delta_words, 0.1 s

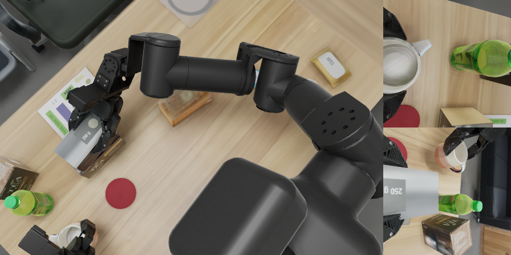R -271 919 181, -45 65 -61, -80 0 60, 68. L -300 994 -53, -31 90 30, 62 -5 79, 79. Camera 1109, 0 97 23, 100 0 0

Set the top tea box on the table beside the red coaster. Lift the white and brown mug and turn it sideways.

R right 24 up 2 near 3 cw 1 close 6 L right 11 up 11 away 6 tipaway 8 tipright 4 close 41
